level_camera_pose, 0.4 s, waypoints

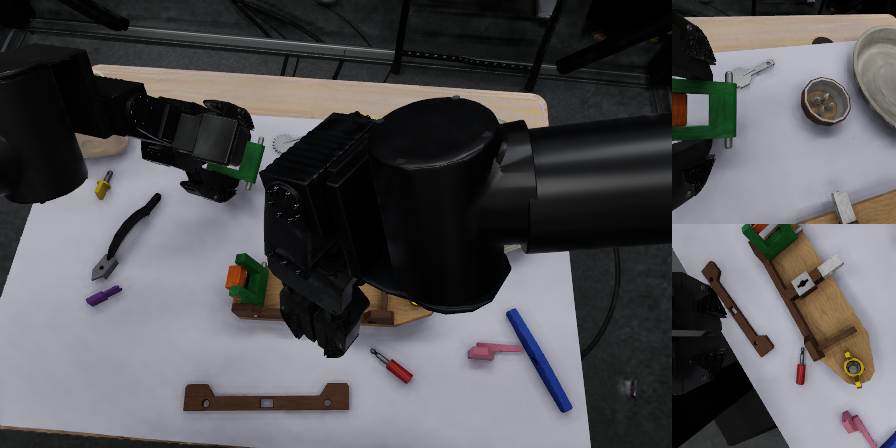R -19 573 127, -4 96 -27, 81 -12 -57, 5. L -136 668 400, 40 88 26, -26 39 -89, 55. Camera 759, 0 91 41, 100 0 0
R495643282496596473581488443005 L466667350540588526474539411055

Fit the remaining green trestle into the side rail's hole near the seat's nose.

L471664347546585524446549431014
